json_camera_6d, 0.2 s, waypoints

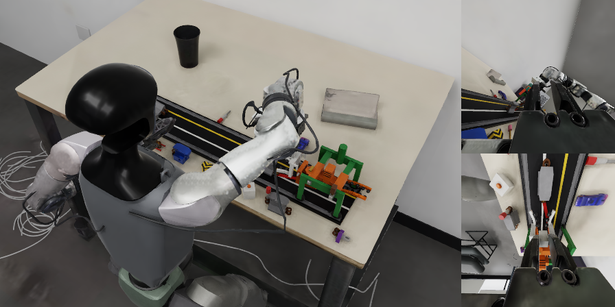R 145 -6 1100, 13 74 66, 54 -61 58, 14. L -144 -77 1111, 82 -53 -21, -23 3 -97, 18. Camera 923, 0 -68 -73
{"right": {"position": [0.145, -0.006, 1.100], "rotation": [-0.832, -0.285, 0.476, 0.540, -0.613, 0.576], "gripper": 0.014}, "left": {"position": [-0.144, -0.077, 1.111], "rotation": [-0.518, -0.850, 0.101, -0.234, 0.027, -0.972], "gripper": 0.018}}

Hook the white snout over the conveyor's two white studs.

{"right": {"position": [0.151, -0.008, 1.099], "rotation": [-0.822, -0.288, 0.492, 0.553, -0.612, 0.565], "gripper": 0.000}, "left": {"position": [-0.144, -0.077, 1.111], "rotation": [-0.516, -0.851, 0.102, -0.235, 0.026, -0.972], "gripper": 0.018}}
